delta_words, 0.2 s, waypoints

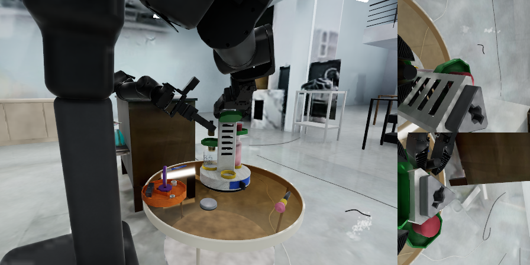R 114 98 749, -6 59 80, 100 -1 8, 77. L 55 155 821, 80 57 20, 24 0 -97, 23. Camera 377, 0 21 98, 100 -1 0

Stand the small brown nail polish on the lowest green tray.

R down 6 near 3 tipaway 7 tipleft 1 close 15 L right 0 tipaway 0 close 13
